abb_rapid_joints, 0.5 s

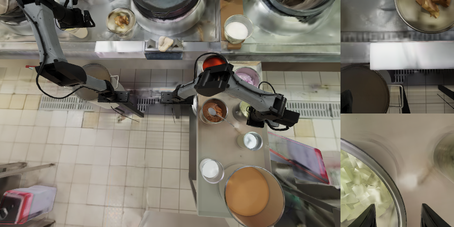R joints -110 115 100 -66 -2 -8, -139 -607 128, -2 -15 -99, -98 20 -1, 44. L joints 13 77 98 -85 6 10, 272 256 317, 45 0 -89, 2 -100 2, 98. Camera -263 -228 870, 19 7 -98, 4 -100 -6
T_ROB_R: MoveAbsJ [-110.0,115.2,99.6,-65.9,-2.1,-8.4], vmax, fine, tool0;
T_ROB_R: g_MoveTo 44.4;
T_ROB_L: MoveAbsJ [13.4,77.1,97.7,-84.6,6.1,10.3], vmax, fine, tool0;
T_ROB_L: g_MoveTo 98.2;

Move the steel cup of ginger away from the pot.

T_ROB_R: MoveAbsJ [-110.0,118.0,101.5,-66.6,-2.1,-7.9], vmax, fine, tool0;
T_ROB_R: g_MoveTo 32.7;
